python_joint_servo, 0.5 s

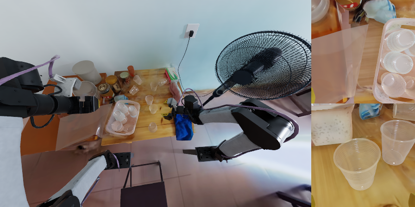R joints 30 104 33 44 -39 -16, 291 -20 79, 27 89 -36, 95 -30 -3, 82. L joints 18 68 84 -80 9 17, 238 363 288, 46 -1 -89, -1 -100 1, 94. Camera 46 73 638, 46 -6 -89, -6 -100 3
right.servo_j([0.527, 1.816, 0.569, 0.771, -0.688, -0.282])
right.gripper.move(0.082)
left.servo_j([0.322, 1.185, 1.463, -1.396, 0.157, 0.289])
left.gripper.move(0.094)

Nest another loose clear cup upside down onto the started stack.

right.servo_j([0.530, 1.811, 0.571, 0.820, -0.724, -0.279])
